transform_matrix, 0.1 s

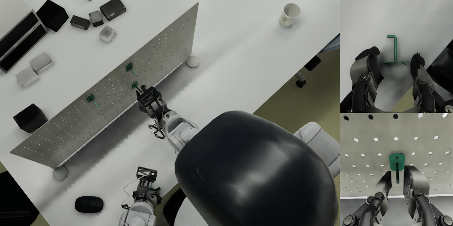R 514 -109 165, 99 -2 -16, -2 -100 0, 18. L 242 96 16, 29 -41 -87, -81 -58 0, 45. Camera 140 91 1248, 21 -20 -96, -68 -73 0
right matrix: 0.157 -0.023 0.987 0.514 -0.004 -1.000 -0.023 -0.109 0.988 0.000 -0.157 0.165; gripper: 0.018
left matrix: 0.504 -0.813 0.292 0.242 -0.704 -0.582 -0.408 0.096 0.501 0.000 -0.865 0.016; gripper: 0.045

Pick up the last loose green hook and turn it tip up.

right matrix: 0.154 -0.024 0.988 0.508 -0.005 -1.000 -0.023 -0.109 0.988 -0.001 -0.154 0.166
left matrix: 0.471 -0.826 0.308 0.245 -0.713 -0.563 -0.418 0.094 0.519 -0.023 -0.854 0.029; gripper: 0.025
